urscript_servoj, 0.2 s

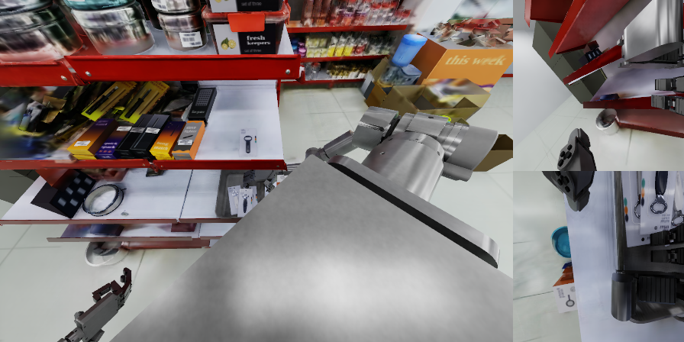R joints -102 38 -142 85 -139 -31 -17, 346 -372 43, -15 -2 -99, -98 -10 15, 121, tips -60 -29 152, -100 -165 147, -77 -187 143, -6 -90 64. L joints -110 -70 -152 2 -33 -69 60, 494 432 -28, 85 45 -28, 41 -89 -22, 129, tips -62 47 147, -94 191 126, -74 219 119, -11 105 32. Torso joints 21. Base. Head -45 55. Camera 43 -43 802, 42 -40 -81, -70 -71 -2
servoj([-1.7768, 0.6678, -2.4737, 1.4919, -2.4238, -0.5467, -0.2955]) # right
rq_move(6) # right
set_thumb([-0.060, -0.029, 0.152]) # right
set_index([-0.100, -0.165, 0.147]) # right
set_middle([-0.077, -0.187, 0.143]) # right
set_ring([-0.006, -0.090, 0.064]) # right
servoj([-1.9154, -1.2171, -2.6496, 0.0346, -0.5822, -1.1958, 1.0488]) # left
rq_move(0) # left
set_thumb([-0.062, 0.047, 0.147]) # left
set_index([-0.094, 0.191, 0.126]) # left
set_middle([-0.074, 0.219, 0.119]) # left
set_ring([-0.011, 0.105, 0.032]) # left
set_torso([0.021])
set_base([0.000, 0.000, 0.0000])
set_head([-0.7839, 0.9582])

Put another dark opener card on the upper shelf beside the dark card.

servoj([-1.7845, 0.6689, -2.4682, 1.5002, -2.4132, -0.5437, -0.3109]) # right
rq_move(1) # right
set_thumb([-0.060, -0.030, 0.152]) # right
set_index([-0.095, 0.192, 0.126]) # left
set_base([0.000, 0.000, 0.0001])
set_head([-0.7822, 0.9584])
